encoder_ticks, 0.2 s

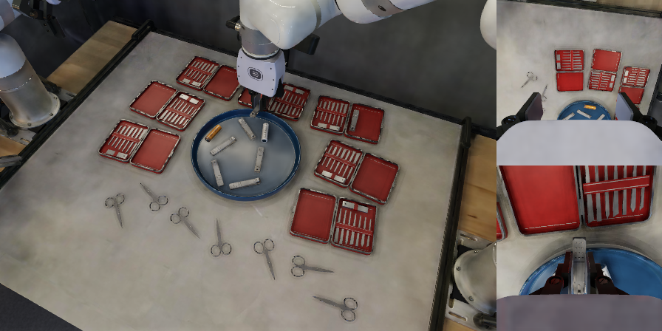R joints -16 33 -4 82 1 49 77, 203 9 61, 0 0 -100, -11 -99 0, 13. L joints 0 -37 -1 51 4 91 -2, 19 273 337, 8 9 -99, 99 7 8, 89. Camera -358 -215 703, 50 23 -83, 40 -91 -1
1860,2421,2003,2985,2061,2604,2923,13,2052,1627,2032,2628,2093,3080,2026,89

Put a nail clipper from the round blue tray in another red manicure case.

1798,2492,2008,3084,2064,2633,2809,0,2052,1627,2032,2628,2093,3080,2026,89
